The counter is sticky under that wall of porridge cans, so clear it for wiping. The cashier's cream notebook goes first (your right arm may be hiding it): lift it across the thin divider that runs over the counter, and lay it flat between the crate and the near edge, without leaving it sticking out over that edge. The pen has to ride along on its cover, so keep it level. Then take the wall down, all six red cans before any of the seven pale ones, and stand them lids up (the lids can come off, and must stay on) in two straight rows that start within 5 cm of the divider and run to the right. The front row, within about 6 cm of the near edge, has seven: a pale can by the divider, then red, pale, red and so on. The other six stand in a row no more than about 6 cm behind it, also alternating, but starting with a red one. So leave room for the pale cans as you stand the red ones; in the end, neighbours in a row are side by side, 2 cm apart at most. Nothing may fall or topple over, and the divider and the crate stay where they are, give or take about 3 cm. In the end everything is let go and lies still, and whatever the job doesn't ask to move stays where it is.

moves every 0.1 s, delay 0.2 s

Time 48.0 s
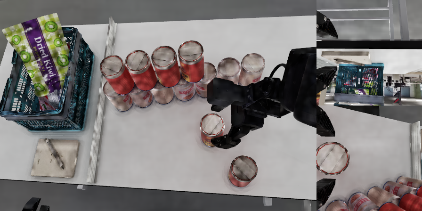C566 R508688314446584504507500600079e564566265 L380710267507531595502405531054e353614177

R499451529
R497455536
R495461545501500500505
R493465550501500500505
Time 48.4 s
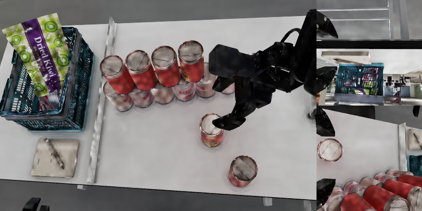C566 R509668321446584503507501600079e566556262 L380710267507531595502405531054e353614177

R494477546501500499506
R495488537
R496495527
R497497518
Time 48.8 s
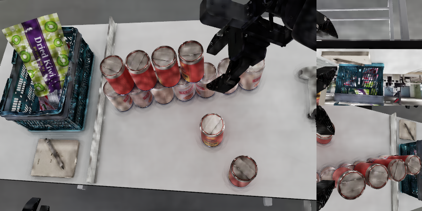C566 R507657339446584504507500600084e559553269 L380710267507531595502405531054e353614177

R497499515
R497501514
R496501513
R497501511
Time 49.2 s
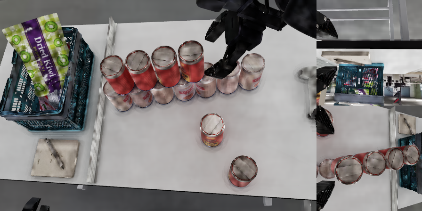C566 R506656346447585504507500600086e555555273 L380710267507531595502405531054e353614177

R497500509
R497500507
R497501506
R497502506
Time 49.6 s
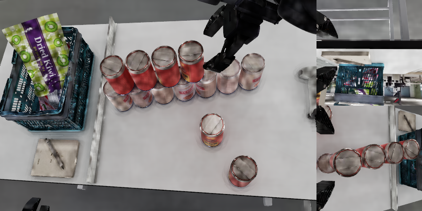C566 R505656350447585504507500600086e552557276 L380710267507531595502405531054e353614177

R497502507
R497501505
R497500502
R497499500
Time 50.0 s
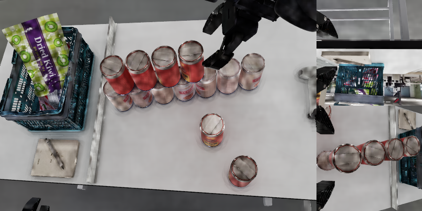C566 R505657353447585504507500600086e550559277 L380710267507531595502405531054e353614177

R497499500
R498499500
R498499500
R498499500
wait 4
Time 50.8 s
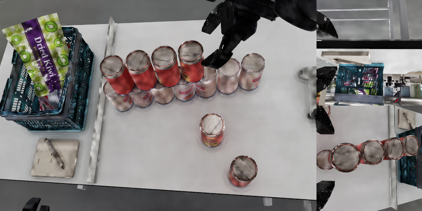C566 R504657353447584504507500600086e549559278 L380710267507531595502405531054e353614177

R497504500
R494509501
R487521502
R483529502
R489521499
R492518500
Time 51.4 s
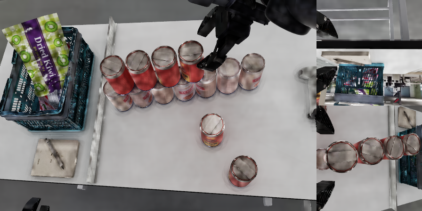C566 R500662353446584504507500600086e547562279 L380710267507531595502405531054e353614177

R491518504
R491516500
R496509500500500500495
R498506502501501500495
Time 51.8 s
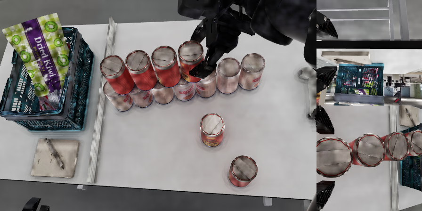C566 R496670353446584504507500600086e543567282 L380710267507531595502405531054e353614177

R498504502501501500463
R500502500500500500465
R500501500500500500473
R501501500500500500484
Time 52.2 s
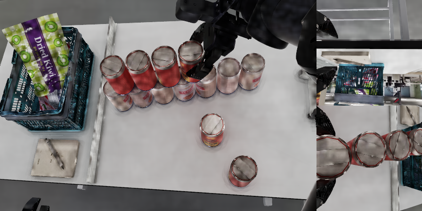C566 R495672354446584504507499600070e543568282 L380710267507531595502405531054e353614177

R501501500500500500484
R500501500500500500484
R502498500
R503496500
R505489501
R508482502
R507481504
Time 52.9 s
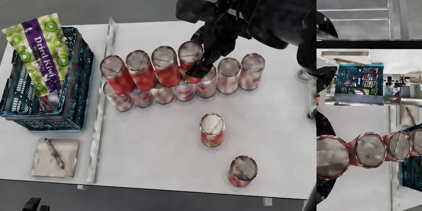C566 R495671353446584504507500600065e543568282 L380710267507531595502405531054e353614177

R505484503
R503491502
R502495502
R502497501
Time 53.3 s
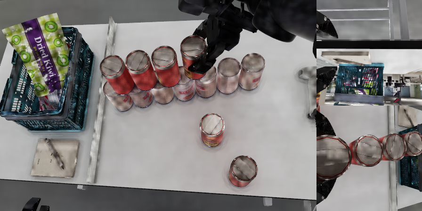C566 R497666353446584504507500600065e545565281 L380710267507531595502405531054e353614177

R502497502
R502497502
R502497502
R501498502
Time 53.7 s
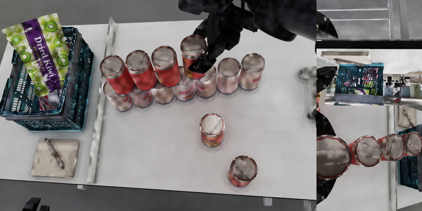C566 R497666353446584504507500600065e545564281 L380710267507531595502405531054e353614177

hold
hold
hold
hold
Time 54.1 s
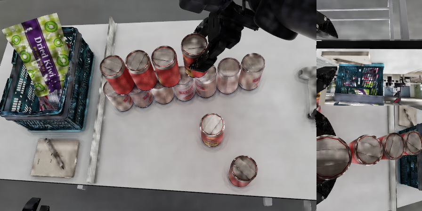C566 R498665354446584504507499600065e545564281 L380710267507531595502405531054e353614177

R500496500
R500491500
R499484496
R499480493
R497477483
R495477475
